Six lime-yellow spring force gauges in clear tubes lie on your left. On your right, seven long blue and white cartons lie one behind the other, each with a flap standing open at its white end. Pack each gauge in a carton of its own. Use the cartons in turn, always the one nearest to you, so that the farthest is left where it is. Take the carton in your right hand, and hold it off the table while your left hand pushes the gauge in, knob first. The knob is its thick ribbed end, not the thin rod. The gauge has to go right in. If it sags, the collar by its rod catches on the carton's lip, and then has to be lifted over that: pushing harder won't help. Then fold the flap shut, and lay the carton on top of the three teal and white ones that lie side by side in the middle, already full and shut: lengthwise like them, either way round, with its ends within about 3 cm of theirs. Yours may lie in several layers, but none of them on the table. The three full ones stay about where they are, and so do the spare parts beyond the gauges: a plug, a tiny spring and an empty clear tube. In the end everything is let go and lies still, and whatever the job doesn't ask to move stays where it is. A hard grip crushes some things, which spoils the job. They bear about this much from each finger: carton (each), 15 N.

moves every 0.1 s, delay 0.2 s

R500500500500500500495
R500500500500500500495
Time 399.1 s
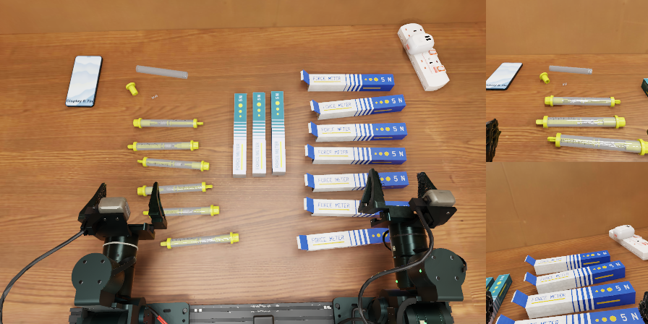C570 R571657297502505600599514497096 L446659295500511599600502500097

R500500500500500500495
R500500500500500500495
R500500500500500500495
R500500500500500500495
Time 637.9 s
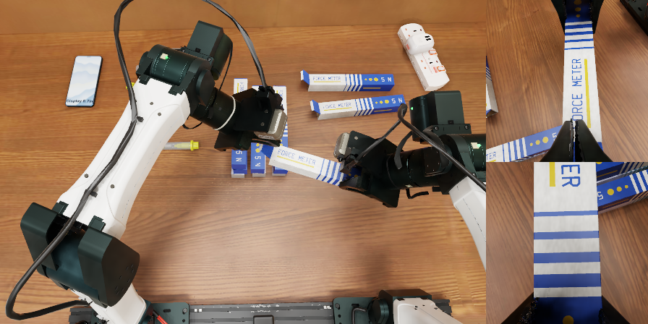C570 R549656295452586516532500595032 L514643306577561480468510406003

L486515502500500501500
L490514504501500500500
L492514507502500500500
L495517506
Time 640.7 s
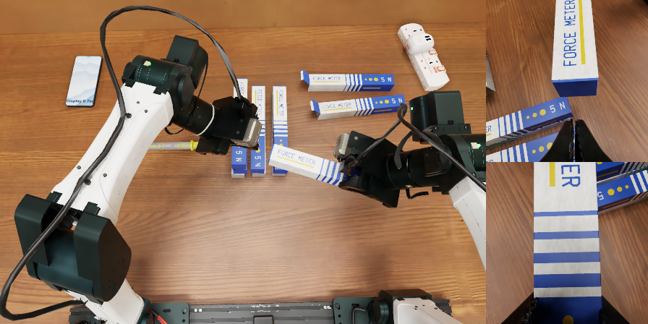C570 R549656295452586516532500595032 L506651308576562482467513406002

hold
hold
R498500502500504500500 L497501503500499501515
R496500505500508500500 L493502507500498502515
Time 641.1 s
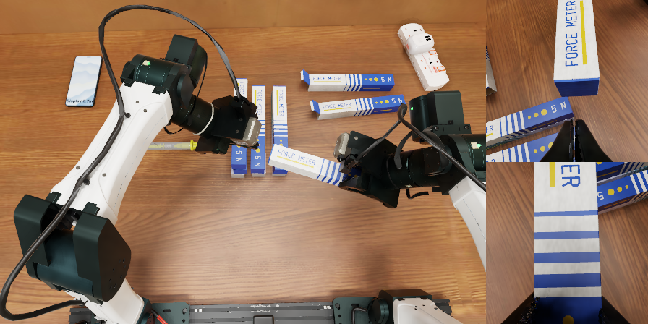C570 R549656295452586516532500595032 L506651308577562482467513406002

R490500509499515500500 L483505514500496504526
R487501511498522499500 L476509519501495506519
R483501515496527499500 L470516523501494508524
R482502517495531499500 L467523523500494510516
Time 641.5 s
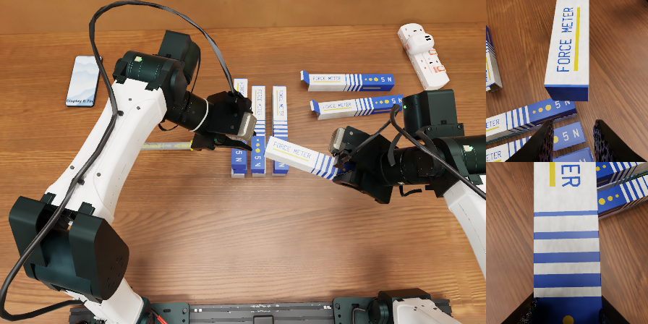C570 R544655299452585523539497592032 L502648311577562486471515405035

R482503520494533499500 L465527522499494512507
R483505522494534499500 L464527521498495512500
R484506526494535498500 L463526520498495512500
R484504529495535498500 L463526519499495512500
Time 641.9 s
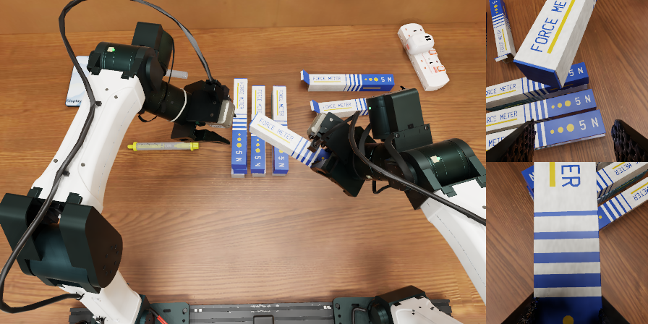C570 R533656304459585532562500579032 L490651319573568494479514403050

R483498533498535499500 L462526517498495512500
R483493535501535499500 L461526516498495512500
R483492535502535499500 L459526514497495511500
R483493536502535499500 L458527513496496511500
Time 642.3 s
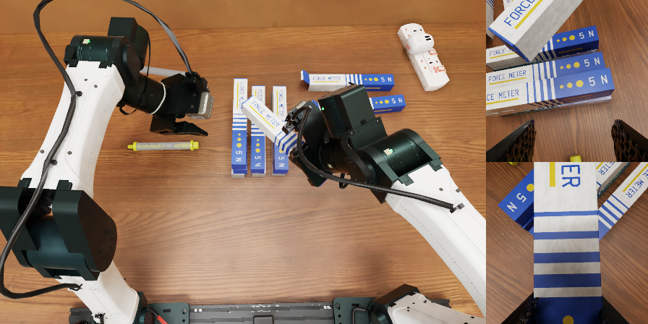C570 R525658309468588536579503562032 L480654324568573499484514402050

R482497537502535499500 L458526511496496511500
R482502536503535499500 L458527510496496511500
R484512533503534499500 L459526507496496511500
R486519532503534499500 L459525506496497511500
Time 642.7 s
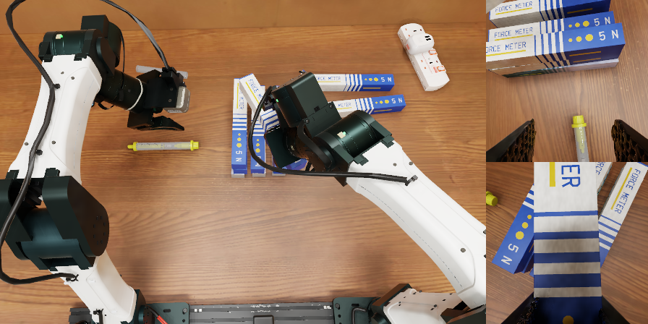C570 R514659318482589543594503534032 L465658328562579503490512401050

R493514526504526499500 L470523503495498509500
R495517524505525499500 L469523503495498509500
R495521522505525499500 L466524502494498509500
R496528520505520499500 L459525501494497510500
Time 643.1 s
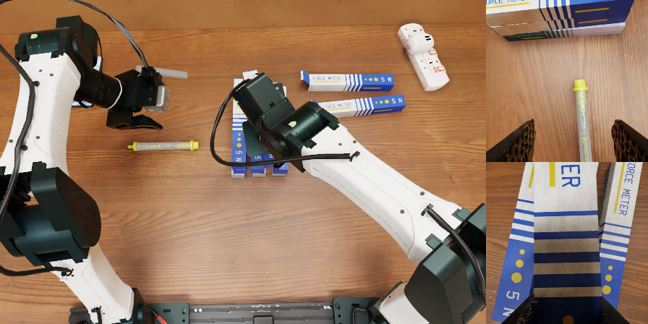C570 R510667322492590544599502514032 L457660330557582505493510401050

R501531515504515499500 L459525500494497509500
R506523510504510498500 L468523499494498508500
R510523505502507496500 L474521498494499507500
R510523504501505495500 L478520497494499506500
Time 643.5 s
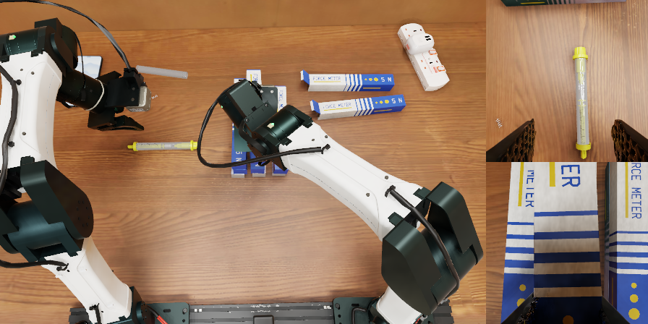C570 R506675326495588547600505500032 L444663330551586505498508400050

R509522503501504495500 L479519497495499506500
R509520502501504494500 L481519497495499506500
R509517503501504495500 L484518498494500505500
R509515503501504495500 L487518498494500504500
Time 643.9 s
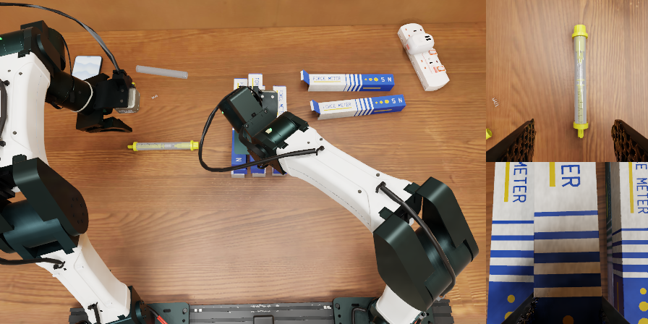C570 R506679326496588547600505499032 L440664330548587506499507400050

R509514503501503495500 L487518498495500504500
R509514503501503495500 L487518497495500504500
R509514503501503495500 L487517497494500504500
R509514502501503495500 L488517497494500504500
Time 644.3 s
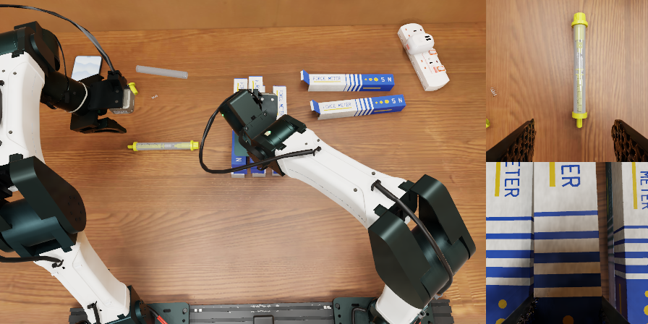C570 R506681326496588547600505499032 L437665330547588505500506400050

R509512502501503495500 L491517498495500503500
R509511503501503495500 L493516498495500503500
R508509503501503495500 L495516498495501502500
R508509503501503495500 L495516498495501502500
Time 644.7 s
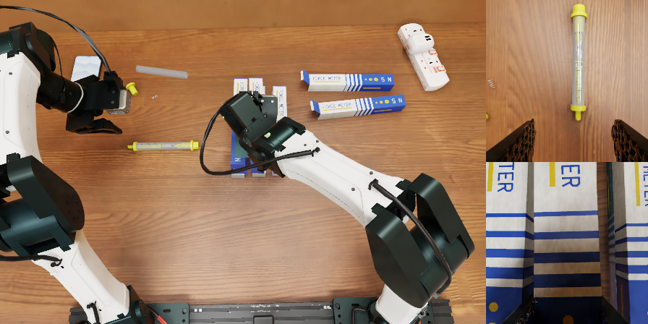C570 R506683326496588547600505499032 L435665329546589505500506400050

R509509503501503495500 L495516498495500502500
R509508503501503495500 L495516498495500502500
R508507502501503495500 L496513498496500502500
R505503502501503497500 L498509498497500502500
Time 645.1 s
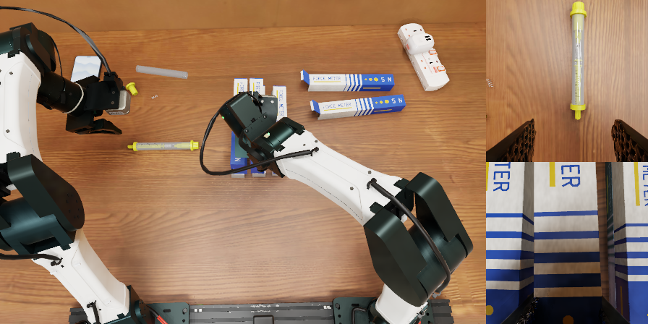C570 R507684327498588548600503498032 L434667329545589503500504400050

R503502501 L499504498
L500503499
L501502499
L501502499
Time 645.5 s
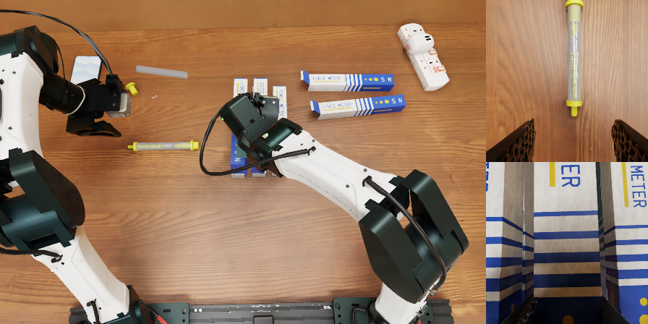C570 R508685327501587549600501496032 L433669329543590501500502400050

L502502499
L502502499
L501501499
L501500500
hold
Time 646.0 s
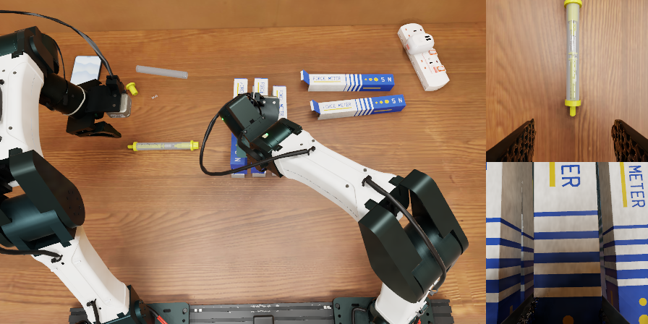C570 R509685327502587549600501496032 L434669329543590501500501400050

R499500499500499500514
hold
R499491501501499502496
R499483502503499503495
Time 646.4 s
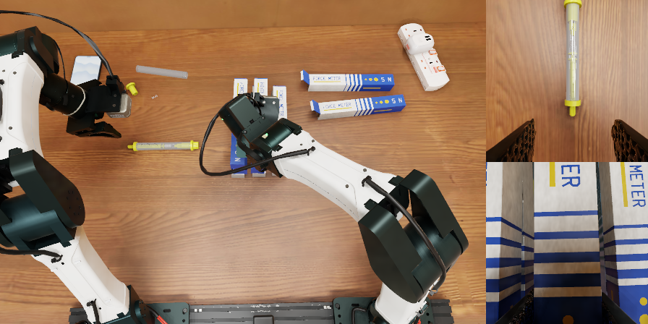C570 R508685327501587549600501496044 L434669329543590501500501400050

R498470502506499505500 L501500501
R497457503508499507500 L501500502
R497449504510500509500
R497447503510499509500 L500499502
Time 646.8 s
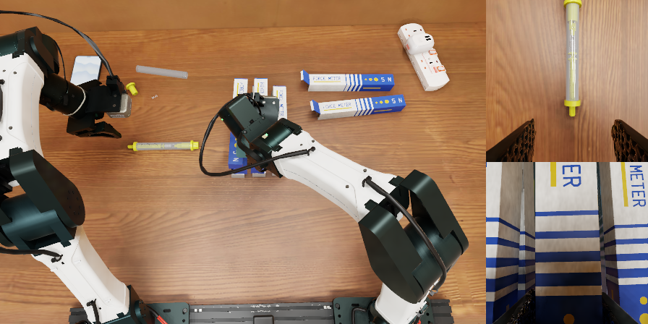C570 R508683327500587550600502496038 L434669329543590501500501400050

R500457506507497505500 L500498502
R504465508503495501500 L500498503
R509470517500489496500 L500497503
R511468527499483494500 L500497503
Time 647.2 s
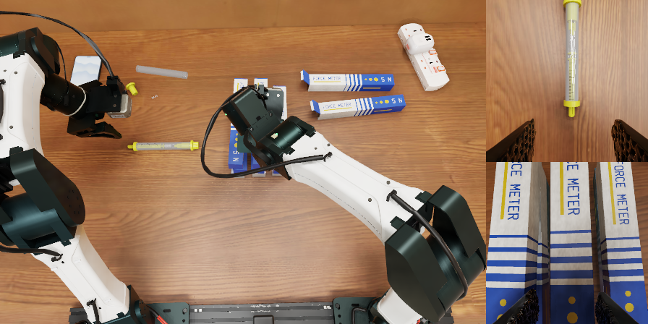C570 R509675327498585552600504497038 L434670329544590500500500400050

R518475533497480492500 L500498502
R520486532494477490500
R520493528493474490520
R519493527493473492520
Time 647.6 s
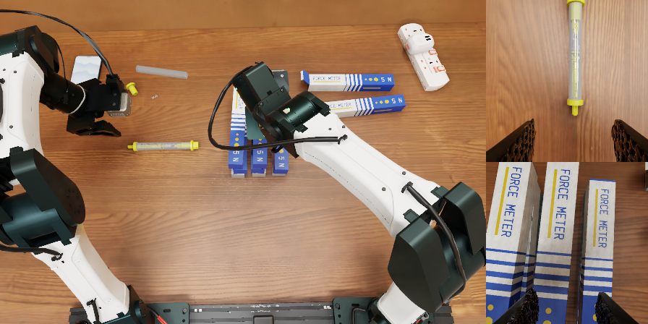C570 R515668334499588547599495511038 L433669330543590501500501400050

R520490526494472494510
R521489527494472495500
R522490525494472497500
R523491525495471498500
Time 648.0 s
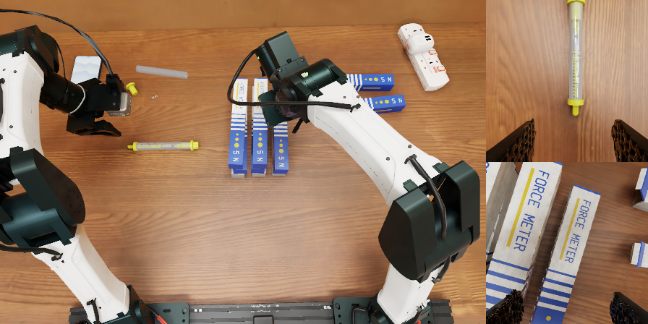C570 R525669341499594535592487538057 L433669330543590501500501400050

R524491523495471499500
R524491522496471501500
R525491521497471502500
R526491519497471503500
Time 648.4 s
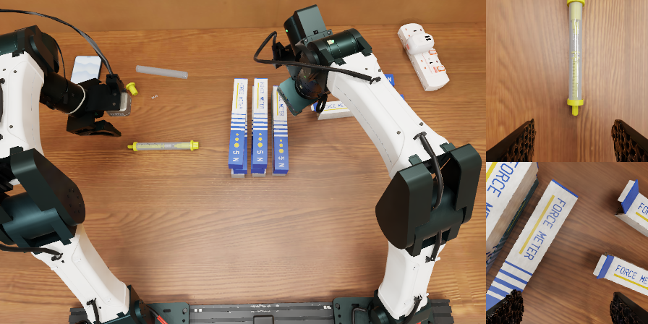C570 R534668347497597526581487557057 L433669330543590501500501400050

R527491518498471505500
R527491518499471506500
R528492516501472507500
R528492516502472508500 L500500499
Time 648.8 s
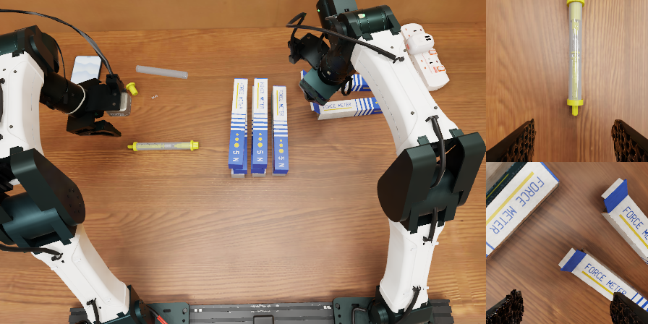C570 R545668351491598517565493575057 L433669330543590501500501400050

R529492513502472509500
R529492514504472510500
R530493513508473511500
R530492511511473511500
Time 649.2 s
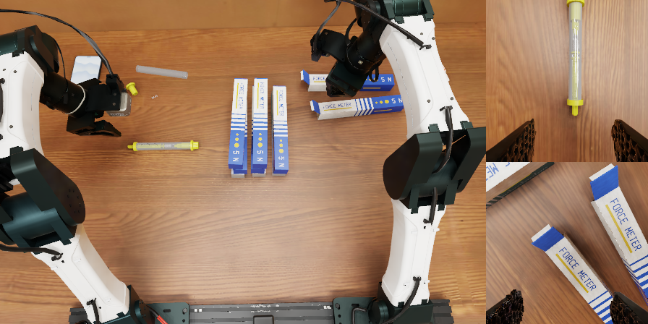C570 R556668354483598510546499589057 L433669330543590501500501400050

R530491508512473511500
R530491507513473511500
R530494506514474512500 L501503498
R531495505515475512500 L501506498499500499500
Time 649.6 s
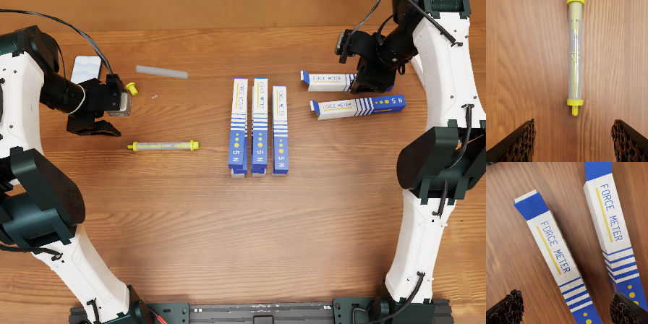C570 R568668357474596511525495597057 L433669330543590501500501400050

R531502503514475512500 L501516498
R531511501513476511500 L501524499
R524520501510479510500 L501531497
R516521501507484509500 L501530497
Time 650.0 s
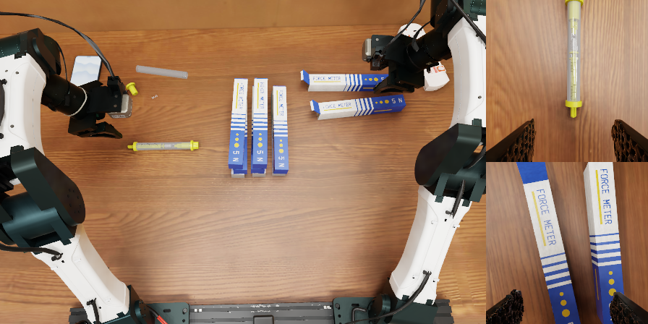C570 R579670357463592514505487599057 L433673329544590501500501400050

R510521500504488509500 L501526497
R505515501504492508500 L501519497
R504510502503495506500 L501518497
R503506502502497505500 L501518498
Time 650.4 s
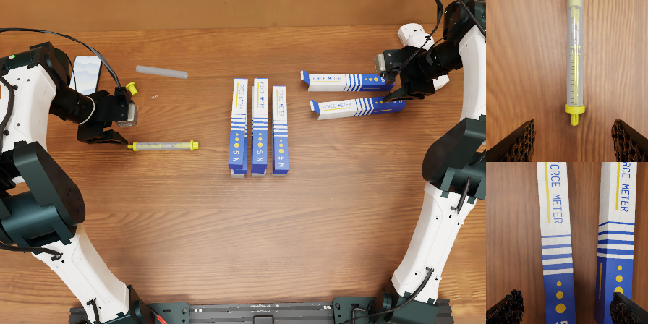C570 R584678357457590510492485599057 L433681329544590501500501400050

R503509503501499505500 L501519498
R503508503501499505500 L501518497
R503504503502500504500 L501516497
R503500504503500504500 L501514497
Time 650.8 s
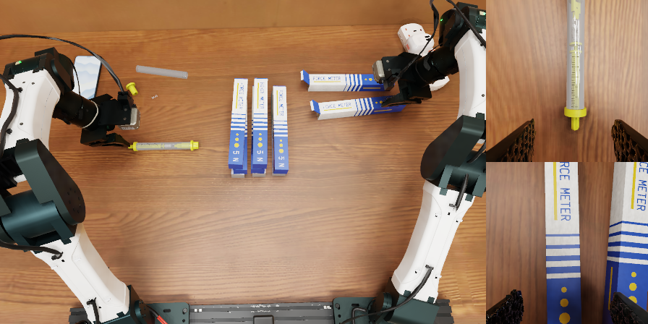C570 R584683356456589507490488599058 L433685329544590501500501400050

R503500504503500504500 L501514497
R503503504502500504500 L501514497
R503504504502501504500 L501513497
R504502505503501504500 L501511497
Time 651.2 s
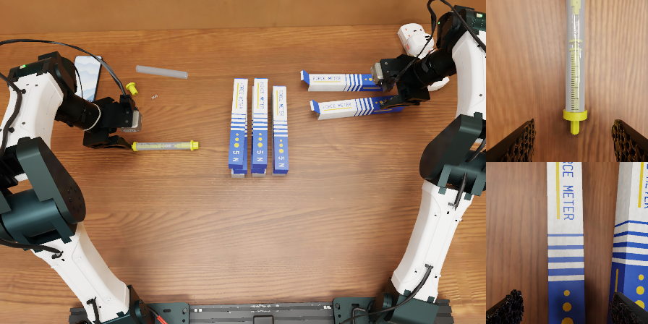C570 R583684356455589506490488599058 L433687329543590501500501400050

R504497505503501504500 L501509498
R503497503503501504500 L501507498
R504496505504501504500 L501507498
R503496504503501504500 L501507498
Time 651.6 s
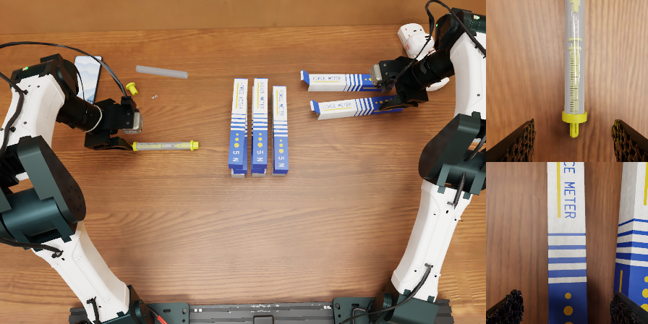C570 R584686357455589506490489599058 L434688329544590501500501400050

R503496502502500503500 L501507498
R502497503502500502500 L501506498
R500498502 L500503498
L500501499
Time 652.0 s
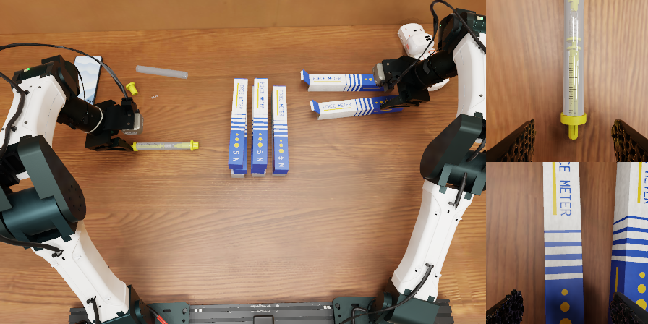C570 R584685357453588508491486599058 L434690328544590500500500400050

hold
hold
hold
hold
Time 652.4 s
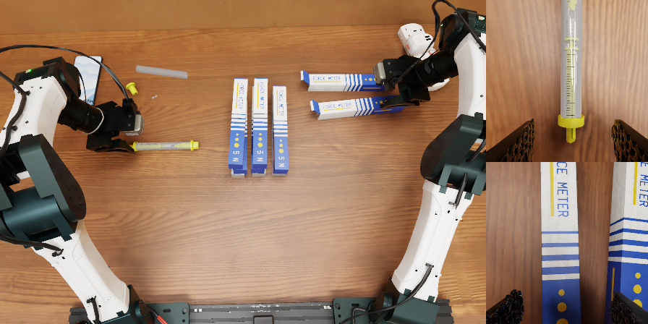C570 R584685358452587508491486599058 L434690328544590499500499400050

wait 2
R501503500 L499502501
R501506500 L500505501
R500507499 L500506500
R500509499498500500500 L500508499
R500511496496500500500 L500509499
R500510498 L500509500
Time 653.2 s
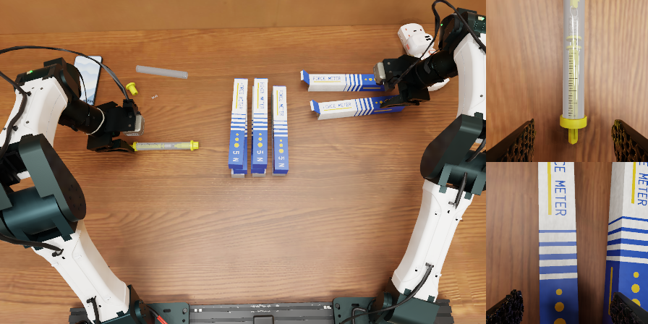C570 R584686358452587509491486599058 L434691329544590500500500400050

R500509499 L500509499
R500508499498500499500 L500510500
R500508499 L500508499
R500510499 L500509499
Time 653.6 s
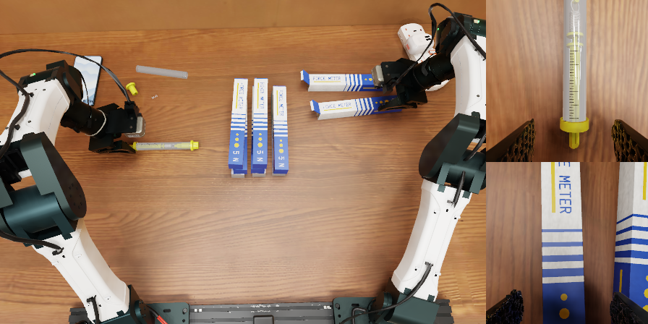C570 R584688357452587506491488599058 L434694329544590500500500400050

R500510500498499499500 L500509499
R500508500 L500509500
R500510500 L501509499
R500510499498499499500 L500510499
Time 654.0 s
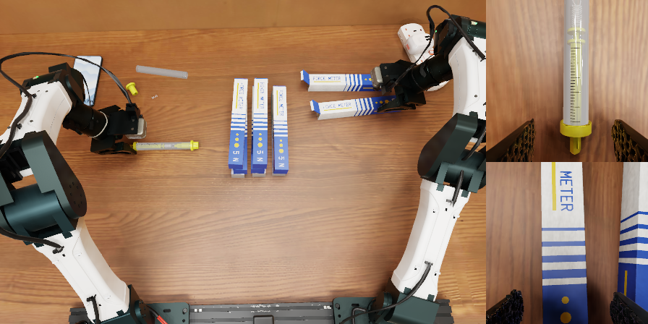C570 R584691358451587505491490599058 L434696329544590500500500400050

R500508499 L500508499
R500510499 L500509499
R500510499498500499500 L500510499
R500509499 L501509499
